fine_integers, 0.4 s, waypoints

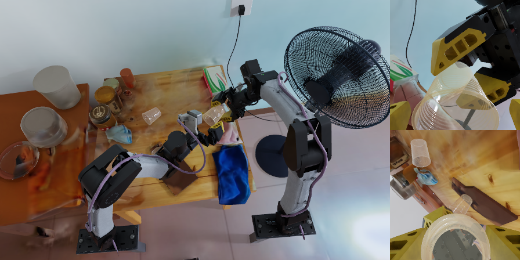R 390 -112 157, 4 75 -66, -54 -54 -64, 49. L 354 -82 160, 70 -71 2, -67 -65 35, 87. Camera -99 -6 903, 49 -2 -87, -7 -100 -2
38975,-11220,15652,-22079,6748,2537,4947,35361,-8187,16029,17375,-3860,15277,8738

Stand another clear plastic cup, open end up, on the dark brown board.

38975,-11220,15649,-22108,6737,2524,4379,35381,-8255,15803,17429,-3924,15220,7270
